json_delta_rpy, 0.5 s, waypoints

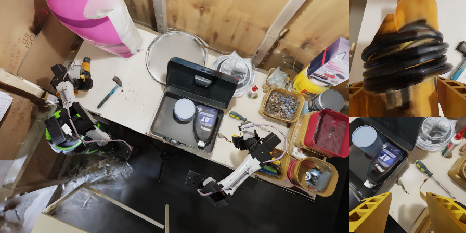R 298 -333 232, 43 39 -81, 67 -74 0, 57. L 265 580 87, 32 6 -94, 34 -94 5, 87. Camera 57 -75 1419, 17 7 -98, 37 -93 0

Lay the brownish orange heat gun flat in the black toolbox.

{"right": {"position": {"x": 0.1, "y": -0.3, "z": 0.1}, "rotation": {"roll": 0.0, "pitch": 0.0, "yaw": -0.1}, "grip": 0.62}, "left": {"position": {"x": 19.1, "y": 12.1, "z": 48.7}, "rotation": {"roll": 5.5, "pitch": -6.9, "yaw": -2.3}, "grip": 0.49}}
